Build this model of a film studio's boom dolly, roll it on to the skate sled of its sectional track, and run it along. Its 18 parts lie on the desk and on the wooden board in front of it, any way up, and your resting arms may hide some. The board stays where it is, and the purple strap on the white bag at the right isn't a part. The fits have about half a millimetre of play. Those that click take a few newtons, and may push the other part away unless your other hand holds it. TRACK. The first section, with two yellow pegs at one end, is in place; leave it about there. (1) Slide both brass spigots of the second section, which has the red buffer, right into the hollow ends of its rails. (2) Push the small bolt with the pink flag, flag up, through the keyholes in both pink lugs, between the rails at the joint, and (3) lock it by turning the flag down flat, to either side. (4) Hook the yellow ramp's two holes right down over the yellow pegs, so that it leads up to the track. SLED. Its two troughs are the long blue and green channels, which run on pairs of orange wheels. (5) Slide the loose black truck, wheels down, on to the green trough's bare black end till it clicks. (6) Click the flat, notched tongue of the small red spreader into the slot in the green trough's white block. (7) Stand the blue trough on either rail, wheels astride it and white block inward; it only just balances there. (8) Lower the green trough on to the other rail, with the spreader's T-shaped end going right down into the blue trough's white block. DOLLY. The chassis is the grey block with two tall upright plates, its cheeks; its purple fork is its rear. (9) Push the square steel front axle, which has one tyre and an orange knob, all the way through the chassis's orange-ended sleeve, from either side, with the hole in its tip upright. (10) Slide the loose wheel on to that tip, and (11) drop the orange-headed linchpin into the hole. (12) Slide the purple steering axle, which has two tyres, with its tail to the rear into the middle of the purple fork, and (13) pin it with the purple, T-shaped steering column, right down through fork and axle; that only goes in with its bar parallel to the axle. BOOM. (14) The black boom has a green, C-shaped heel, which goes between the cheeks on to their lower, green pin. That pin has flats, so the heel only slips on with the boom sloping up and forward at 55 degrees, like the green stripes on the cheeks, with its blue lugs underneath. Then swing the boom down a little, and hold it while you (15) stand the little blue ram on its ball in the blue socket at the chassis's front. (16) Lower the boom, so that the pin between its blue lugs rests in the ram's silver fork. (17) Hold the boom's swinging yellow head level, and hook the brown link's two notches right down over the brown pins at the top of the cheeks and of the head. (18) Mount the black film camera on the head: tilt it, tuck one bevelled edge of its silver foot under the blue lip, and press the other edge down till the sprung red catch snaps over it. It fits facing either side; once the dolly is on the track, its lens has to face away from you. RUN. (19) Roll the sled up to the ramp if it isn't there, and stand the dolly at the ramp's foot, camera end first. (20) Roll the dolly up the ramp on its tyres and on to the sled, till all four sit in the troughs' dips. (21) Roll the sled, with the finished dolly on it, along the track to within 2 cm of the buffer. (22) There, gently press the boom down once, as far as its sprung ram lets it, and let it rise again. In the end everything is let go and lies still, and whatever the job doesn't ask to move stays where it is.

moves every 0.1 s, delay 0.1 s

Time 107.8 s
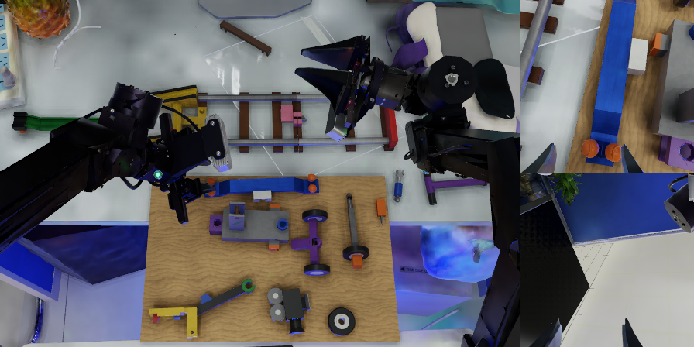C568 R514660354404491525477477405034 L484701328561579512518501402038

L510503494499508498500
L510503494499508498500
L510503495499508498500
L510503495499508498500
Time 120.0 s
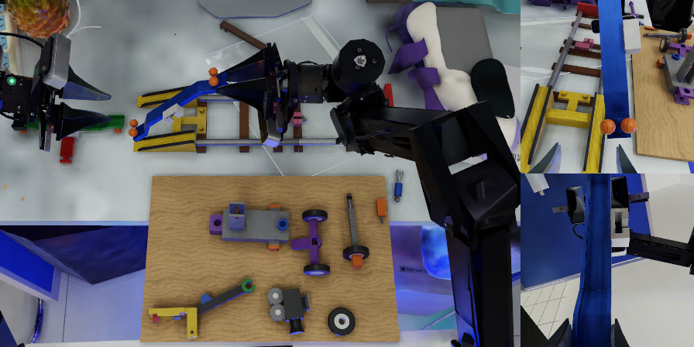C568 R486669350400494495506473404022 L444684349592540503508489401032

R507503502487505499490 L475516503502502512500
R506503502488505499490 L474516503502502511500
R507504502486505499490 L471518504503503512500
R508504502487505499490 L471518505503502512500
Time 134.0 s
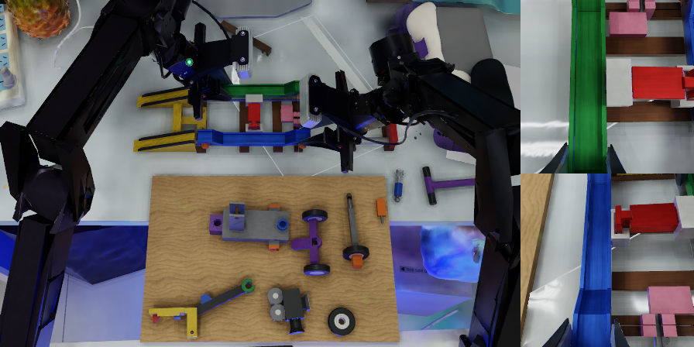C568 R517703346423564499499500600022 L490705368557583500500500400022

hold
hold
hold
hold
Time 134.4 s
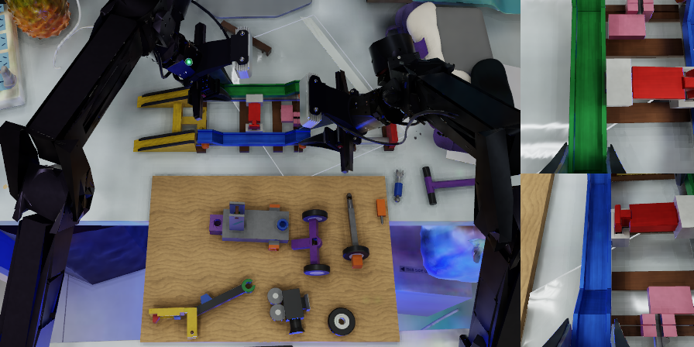C568 R517703346423564499499500600022 L490705368557582499499499400022

L500501499
L500501499499499501490
L500503500
L500503500
L500505500
L500505501
L500505501
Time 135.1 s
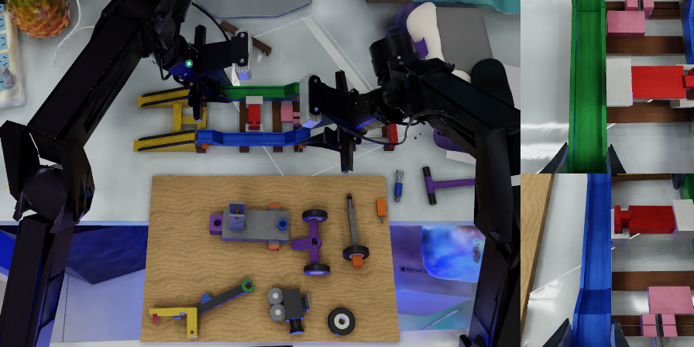C568 R517703346423564499499500600022 L490706368557582499499499400022

L500505501
L500506500
L499507500
L499507499
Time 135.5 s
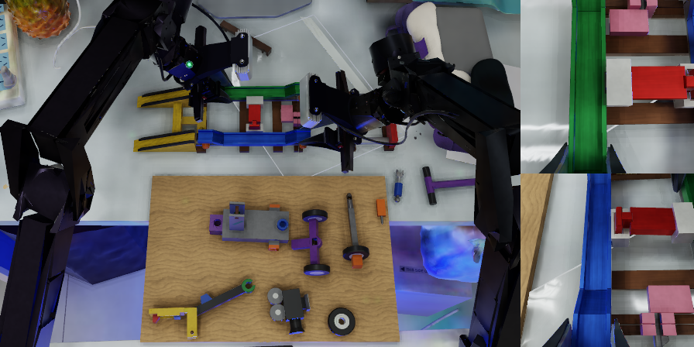C568 R517703346423564499499500600022 L490707368558582499500499400022

L499504499
L499503499
L499502499
L499502499
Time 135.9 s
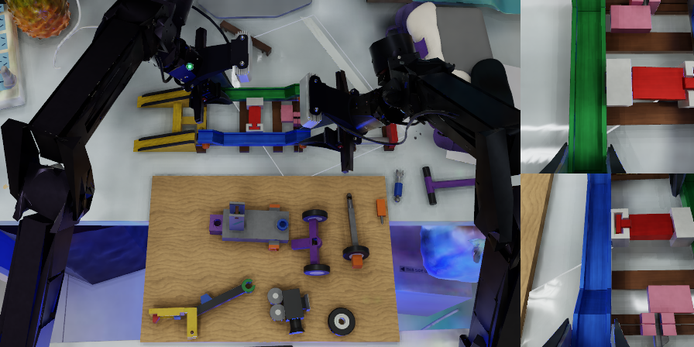C568 R517703346423564499499500600022 L490708368558582499500499400022

L499502499
L498502499
L499502499
L499502499
L499502499
L499502499
L499502499
L499502499
L499502499
L499502499
hold
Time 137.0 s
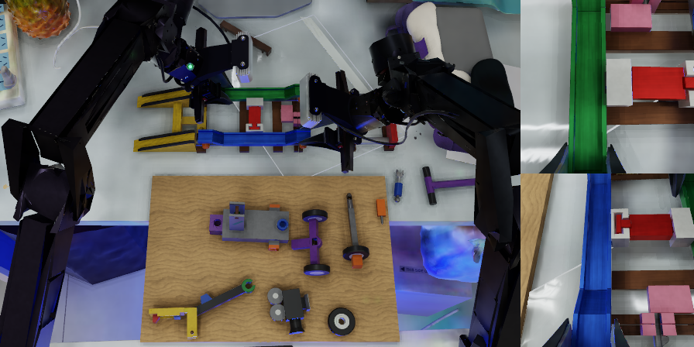C568 R517703346423564499499500600022 L490708368557582499500499400022

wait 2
R500500500500499500514 L499501499500500500514
R499500500500499500512 L499501499500500500512
R500500500500499500510 L500501500500500500510
R500498503 L502495504
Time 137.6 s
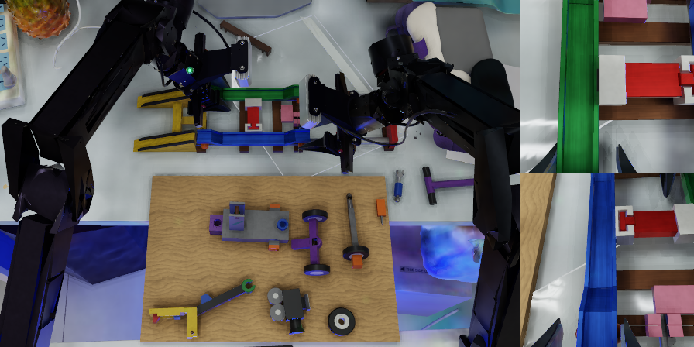C568 R517704345423564498499502600032 L489710367556583498500497400032

R500498503 L502495504
R501499502 L502497503
L502497503
L501497502
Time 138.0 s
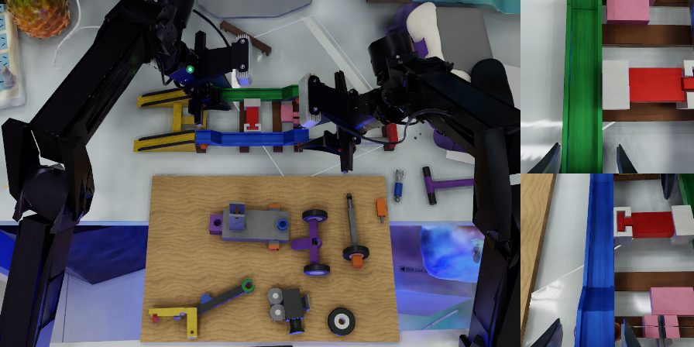C568 R517703346423564498499501600033 L489709367556583499500499400033

R502497500 L499495501
R505495500 L497493500
R512488499501501500500 L491485500
R518482499 L486478499
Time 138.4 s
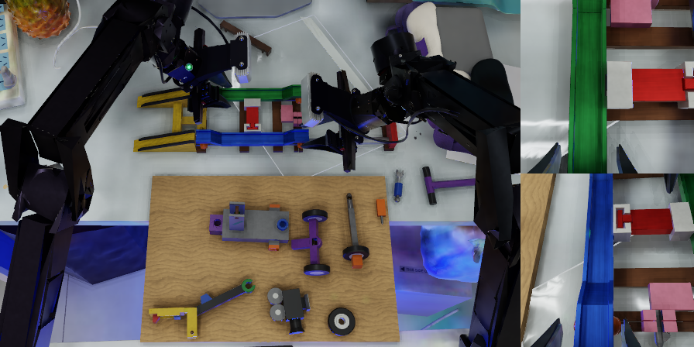C568 R518703346423564498499501600033 L489708368556583499500499400033

R519481493500504499500 L485474487
R517485486498508498500 L486474475501500498500
R510490487498507497500 L492482478
R508495488498509496500 L497487478502500497500
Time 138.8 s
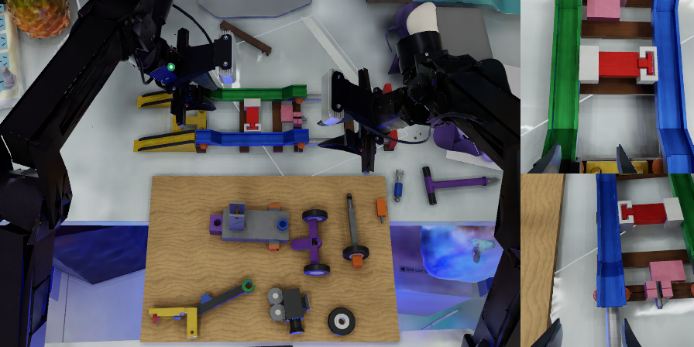C568 R524696343423564502504501600033 L483700362557582499501498400033

R507499486497511496500 L497492470
R507498484496514496500 L497490464
R504499491498510497500 L500491478
R504499491499510497500 L500493478501499497500
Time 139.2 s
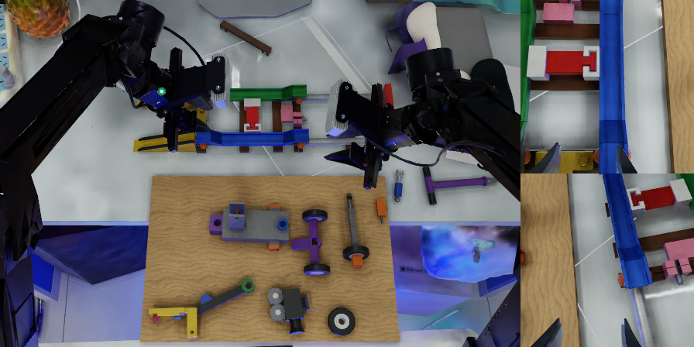C568 R527695337426567509516505599033 L482697350558582499500499400033

R505499488498512496500 L499494470500499497500
R505497485498514495500 L501491463500500496500
R504498492499510497500 L503492477501500497500
R504499492499511497500 L503494476500500497500
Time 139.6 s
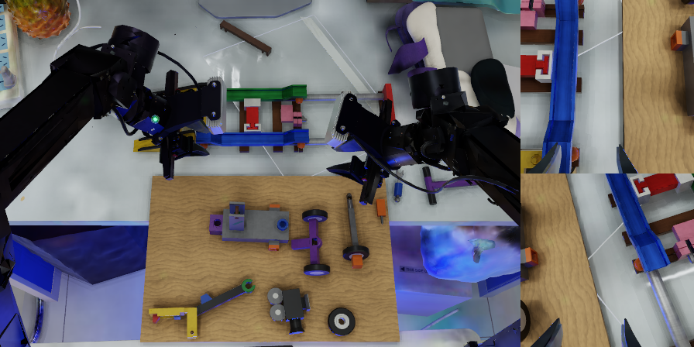C568 R528694332430570516529507596033 L482695339560580500501499400033

R505500488499513497500 L502495470500500497500
R505498486499515496500 L504493462500501496500
R504498493500511497500 L504494476501501497500
R504499493500511497500 L506495477500501497500
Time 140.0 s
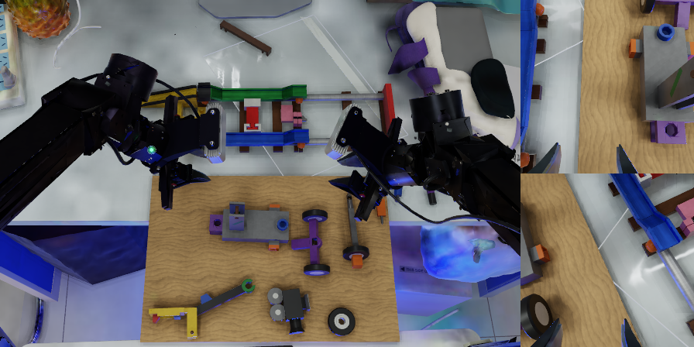C568 R529693326435572523541508591033 L483693327563578499500499400033

R505499489500513497500 L508497471500501496500
R505498486500515497500 L511496463500502495500
R504499494501511498500 L508496477500501496500
R504499491501514498500 L509497481500501497500
